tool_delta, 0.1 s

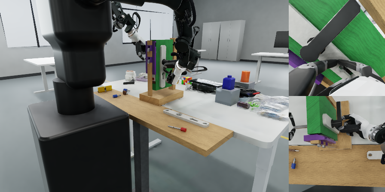R 103 167 1003, -70 0 71, 50 71 50, 0, tips -3 127 200, -4 148 204, -13 120 143, -34 125 145, -52 130 146. L -1 122 1100, 13 97 -22, 72 6 70, 9, tips 11 121 203, 12 151 207, 20 120 144, 41 126 145, 59 131 145. Camera 348, 0 30 95, 100 1 0

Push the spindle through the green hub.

R500500500500500500500t500500500i500500500 L493501501500500501491t500500500m500500500
